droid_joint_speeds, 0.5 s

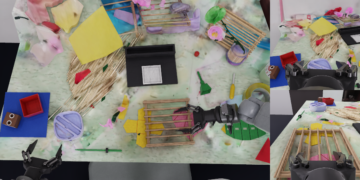R joints 0 30 -92 76 52 38 -37, 353 -164 20, 4 87 -50, 100 -4 0, 79. L joints 118 -69 -71 -137 -23 33 32, 289 321 218, 77 -24 -59, -29 -96 1, 89. Camera 124 37 1326, 28 -3 -96, -11 -99 0

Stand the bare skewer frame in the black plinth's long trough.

[-0.12, -0.01, 0.17, 0.00, -0.07, -0.06, -0.02, 0.45, 0.00, 0.00, 0.00, 0.00, 0.00, 0.00, 0.00, 0.00]
